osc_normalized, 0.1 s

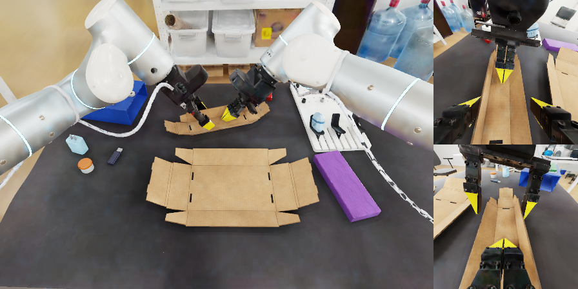R 796 4 17, -17 65 -74, 97 25 0, 0. L 774 67 40, 0 -56 -83, -96 -24 17, 85. Camera 173 35 595, 67 0 -75, -1 -100 -1

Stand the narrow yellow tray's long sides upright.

[0.000, 0.000, 0.000, 0.000, 0.000, 0.000, 1.00, 0.002, -0.008, -0.017, 0.018, -0.071, -0.006, -1.00]
